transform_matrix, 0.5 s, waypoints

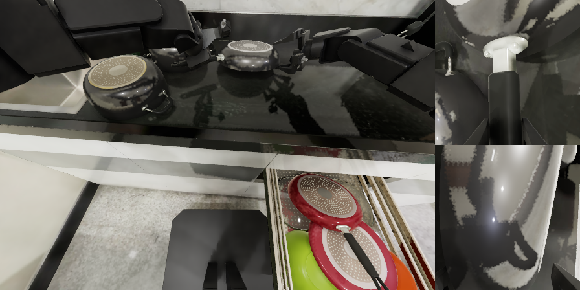R 751 -191 53, 49 77 -40, 33 26 91, 71. L 702 68 68, 64 -25 -73, -77 -28 -58, 24. Base. Camera 219 23 323, 50 0 -87, 0 -100 0
right matrix: -0.804 0.333 0.493 0.751 0.580 0.258 0.772 -0.191 0.131 0.907 -0.401 0.053; gripper: 0.071
left matrix: 0.062 -0.769 0.636 0.702 -0.929 -0.277 -0.245 0.068 0.365 -0.576 -0.732 0.068; gripper: 0.024
base: 0.000 0.000 0.000

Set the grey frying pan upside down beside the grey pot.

right matrix: -0.803 0.345 0.486 0.738 0.588 0.324 0.741 -0.213 0.098 0.881 -0.463 0.057; gripper: 0.073
left matrix: 0.022 -0.699 0.715 0.696 -0.924 -0.287 -0.252 0.068 0.381 -0.656 -0.652 0.044; gripper: 0.000
base: 0.000 0.000 0.001
